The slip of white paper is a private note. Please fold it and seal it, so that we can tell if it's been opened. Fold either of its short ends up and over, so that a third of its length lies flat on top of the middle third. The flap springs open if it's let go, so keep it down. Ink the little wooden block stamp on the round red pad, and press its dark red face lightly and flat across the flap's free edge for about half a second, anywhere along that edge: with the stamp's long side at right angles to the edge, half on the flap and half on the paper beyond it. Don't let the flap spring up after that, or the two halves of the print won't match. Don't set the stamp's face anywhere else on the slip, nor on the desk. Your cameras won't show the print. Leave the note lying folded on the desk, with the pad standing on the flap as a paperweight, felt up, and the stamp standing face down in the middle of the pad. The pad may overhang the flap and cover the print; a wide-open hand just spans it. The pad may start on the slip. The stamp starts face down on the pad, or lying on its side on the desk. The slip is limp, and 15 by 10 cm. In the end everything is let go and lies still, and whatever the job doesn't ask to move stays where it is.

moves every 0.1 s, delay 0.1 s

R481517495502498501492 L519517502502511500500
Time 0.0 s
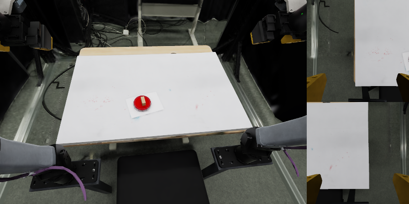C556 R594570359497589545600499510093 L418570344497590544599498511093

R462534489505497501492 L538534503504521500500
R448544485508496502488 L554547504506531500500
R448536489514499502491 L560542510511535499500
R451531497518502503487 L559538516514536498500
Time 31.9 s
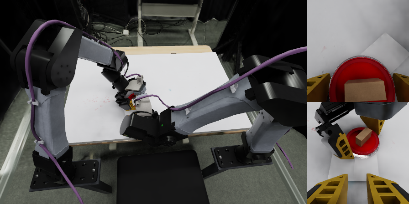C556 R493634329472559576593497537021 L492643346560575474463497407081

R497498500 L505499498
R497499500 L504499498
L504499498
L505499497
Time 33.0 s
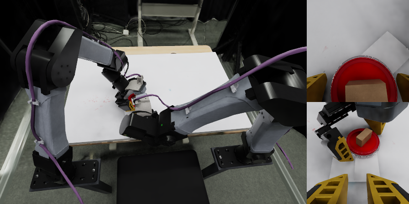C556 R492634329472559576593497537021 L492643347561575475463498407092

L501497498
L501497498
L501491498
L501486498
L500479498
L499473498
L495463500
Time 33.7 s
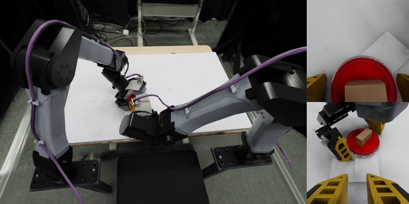C556 R492634329472559576593497537021 L492643347560575474463497407092

L491453503
L475444503502494498500
L459442499502488498500
R497498510495488497511 L442442492501482499500
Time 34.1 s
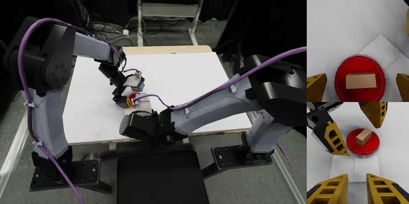C556 R492634329472559576593497537021 L489635347561575476465498406092

R495497520489476494511 L435447483498479499500
R495494528485465490515 L434452479497478499500
R496494529484459488510 L435454478497479499500
R493498520485453485515 L458466480497487499500
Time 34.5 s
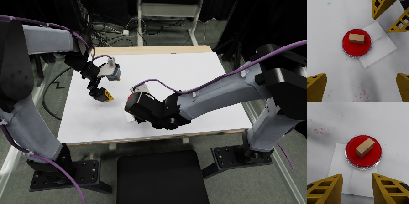C556 R491632336465567566588498548035 L470623348565575491486500401092

R489500512485449483510 L482477482497494499500
R489499510485447481514 L500487483496500499500
R493506509486447478510 L504489486496501499500
R503521496487459479506 L503489488
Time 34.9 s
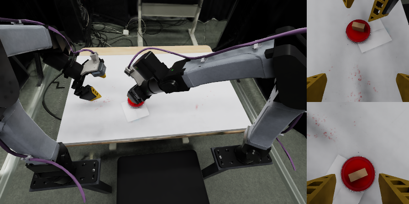C556 R487624351450578539559498581056 L458617346566575500500500400092

R511530481489472483500 L503489489
R515530473490483487500 L503489491
R510523477492489491500 L502491494
R508520482493493493500 L501494497
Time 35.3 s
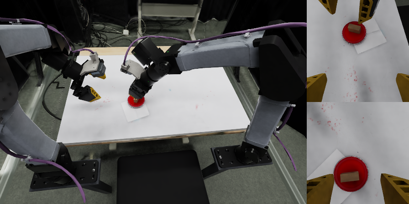C556 R487626353452585523539496592059 L459615344566575497499497400092

R506518485493494494500 L501498500
R505516488494496496500
R504511492496498497500 L500499503
R502505496 L500499503
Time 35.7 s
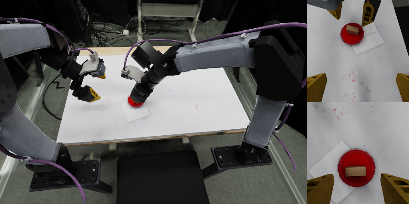C556 R489629349455588517534499594059 L459614343566575497499497400092

R501502498 L500499503
R501502500 L500499503
R501502500 L500499503
R501502501 L500499502
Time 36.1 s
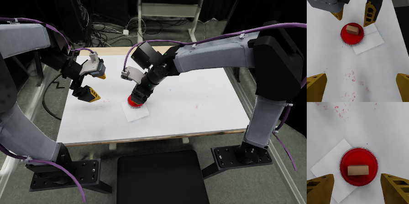C556 R489630348456588515533500594059 L459614343566575497499497400092

R501502501 L500499502
R501502501 L500499502
L500500502
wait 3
R500507502500499500500
R498512503500498500500
R497511504
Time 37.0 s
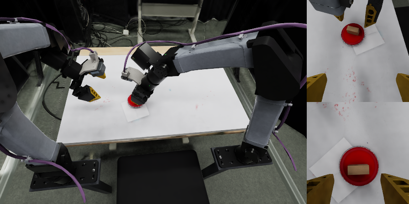C556 R489631348457589514533501594059 L459614343566575497499497400092

R494509504501497502500
R492504505502498504500
R490502506503498505500
R490503506503498504500
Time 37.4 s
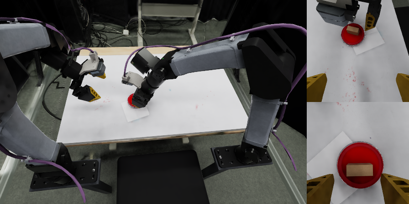C556 R490636347459590512532502595059 L459614343566575497499497400092

R490501506503498504500
R491501506503499504500
R491501506503499504500
R492500506503499504500
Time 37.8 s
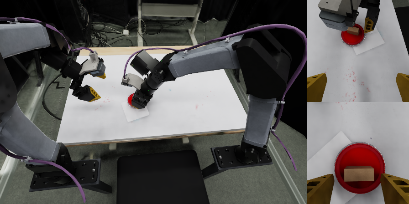C556 R489638348459590512532501595059 L459614343566575497499497400092

R493499506502499504465
R494497506502499504465
R493496505503499504482
R493496504503499504492
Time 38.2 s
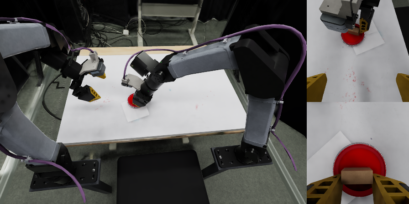C556 R489640348458590512532501595034 L459614343566575497499497400092

R493496505502499504492
R494495505502499503492
R495496503502499503490
R496497502
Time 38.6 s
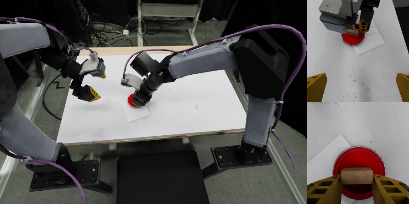C556 R488639348457589513531501595034 L459614343566575497499498400092

R498498501
hold
hold
hold
